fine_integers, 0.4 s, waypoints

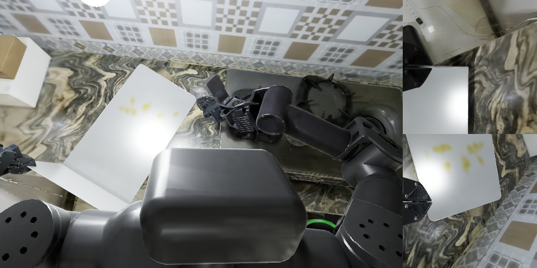R 426 43 210, 46 53 -72, 76 -65 1, 0. L 128 538 312, 5 10 -99, 90 -43 0, 3. Camera 86 10 959, 28 2 -96, 9 -100 0
42632,4273,20959,-24119,-11140,-9808,0,12782,53788,31212,-25987,-16494,-1503,267

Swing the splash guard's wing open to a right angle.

42084,2127,22598,-24069,-10832,-10173,0,14383,55268,32159,-26526,-15205,-2025,0
